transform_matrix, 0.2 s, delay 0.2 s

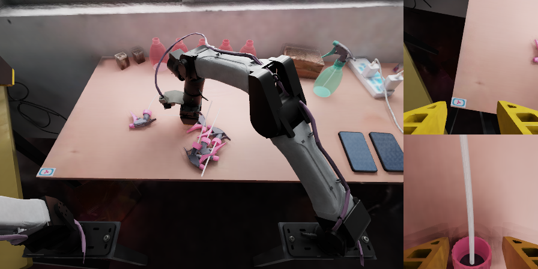R 395 40 18, 7 15 -99, 100 -4 6, 46. L 260 437 278, 45 6 -89, 16 -99 1, 42. Camera -80 -6 558, 59 0 -81, 0 -100 0
right matrix: 0.028 0.997 0.066 0.395 0.988 -0.038 0.149 0.040 0.151 0.061 -0.987 0.018; gripper: 0.046
left matrix: 0.878 0.164 0.449 0.260 0.152 -0.986 0.063 0.437 0.454 0.013 -0.891 0.278; gripper: 0.042

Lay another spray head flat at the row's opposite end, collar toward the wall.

right matrix: 0.028 0.997 0.068 0.396 0.988 -0.038 0.151 0.041 0.153 0.063 -0.986 0.019; gripper: 0.001
left matrix: 0.879 0.165 0.448 0.260 0.153 -0.986 0.064 0.438 0.452 0.013 -0.892 0.278
